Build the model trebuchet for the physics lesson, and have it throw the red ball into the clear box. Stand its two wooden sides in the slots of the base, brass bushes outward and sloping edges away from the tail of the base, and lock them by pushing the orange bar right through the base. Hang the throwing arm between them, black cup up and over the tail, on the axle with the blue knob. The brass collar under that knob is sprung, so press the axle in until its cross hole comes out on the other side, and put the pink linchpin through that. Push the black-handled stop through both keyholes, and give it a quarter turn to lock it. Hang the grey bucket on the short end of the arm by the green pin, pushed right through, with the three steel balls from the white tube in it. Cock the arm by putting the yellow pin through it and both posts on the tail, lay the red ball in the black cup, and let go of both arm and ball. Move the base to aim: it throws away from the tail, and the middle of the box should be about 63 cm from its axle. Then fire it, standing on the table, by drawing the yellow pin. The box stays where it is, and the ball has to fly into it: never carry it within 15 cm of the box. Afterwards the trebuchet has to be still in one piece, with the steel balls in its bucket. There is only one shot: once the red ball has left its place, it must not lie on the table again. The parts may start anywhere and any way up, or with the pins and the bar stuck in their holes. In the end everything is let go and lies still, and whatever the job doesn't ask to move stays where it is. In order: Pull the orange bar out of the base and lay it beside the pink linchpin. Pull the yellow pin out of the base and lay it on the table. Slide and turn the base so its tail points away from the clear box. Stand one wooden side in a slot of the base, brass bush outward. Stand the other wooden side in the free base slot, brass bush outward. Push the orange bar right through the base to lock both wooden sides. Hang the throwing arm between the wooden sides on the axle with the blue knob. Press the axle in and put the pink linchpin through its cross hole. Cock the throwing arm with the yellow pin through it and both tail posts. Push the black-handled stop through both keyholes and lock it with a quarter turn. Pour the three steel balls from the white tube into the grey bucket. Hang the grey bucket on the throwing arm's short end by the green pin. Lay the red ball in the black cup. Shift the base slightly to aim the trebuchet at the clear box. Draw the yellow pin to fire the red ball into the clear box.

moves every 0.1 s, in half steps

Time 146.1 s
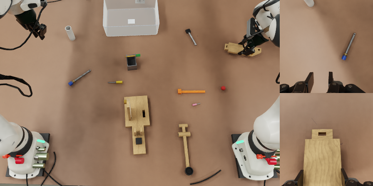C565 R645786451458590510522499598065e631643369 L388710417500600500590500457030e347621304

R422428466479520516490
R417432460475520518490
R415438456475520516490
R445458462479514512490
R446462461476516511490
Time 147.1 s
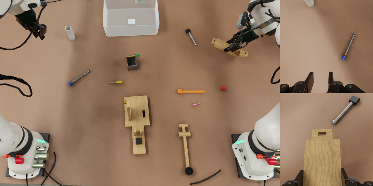C565 R618768443443582504542524588065e627632356 L388710417500600500590500457030e347621304

R422460461473522517490
R412460459471524518490
R407460458469524519490
R412464458469524519490
R412468458467524520490
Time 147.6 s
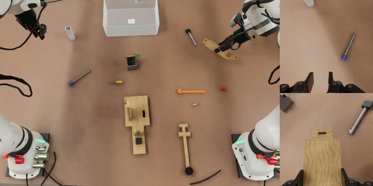C565 R602763436436577501550541577065e626629352 L388710417500600500590500457030e347621304

R413472455467526520490
R421476460468524517490
R418480457466524518490
R415482456465524519490
R424484461466522516490
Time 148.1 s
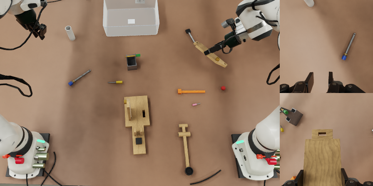C565 R587761429429570498555557561065e624628349 L388710417500600500590500457030e347621304

R422486457464522517490
R418486457462522518490
R427486462466520516490
R425488458463520515490
R421486455461522516490
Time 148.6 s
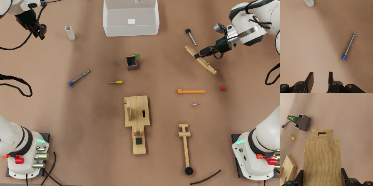C565 R573760421423563495556572542065e622628348 L388710417500600500590500457030e347621304

R433486461465520514490
R429486458462520513490
R426484455458520515490
R436484462465518514490
R433486456460518514490
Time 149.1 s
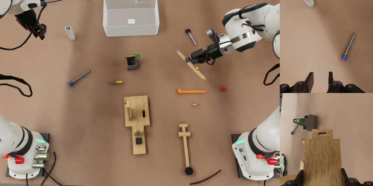C565 R561760413418556492554581521065e619628348 L388710417500600500590500457030e347621304

R428486454457520516490
R441486464464516513490
R437486459459516512490
R430486455456518514490
R444488465462516513490
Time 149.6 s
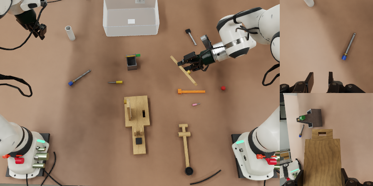C565 R550759405414549491550587498065e617628347 L388710417500600500590500457030e347621304

R441490459459516512490
R435490455453518513490
R427490448447520514490
R423492444443518516490
R424494441441518515490
